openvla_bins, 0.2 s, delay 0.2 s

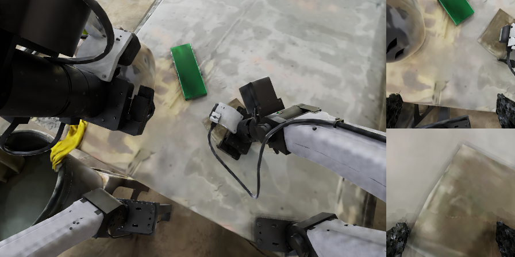R 100 19 560, -34 13 93, 47 -83 28, 88. L -116 -45 329, 20 -4 98, 93 31 -18, 93. Camera 552, -6 -37 -93

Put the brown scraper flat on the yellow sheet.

135 117 132 129 127 129 238 128 128 128 128 128 128 255
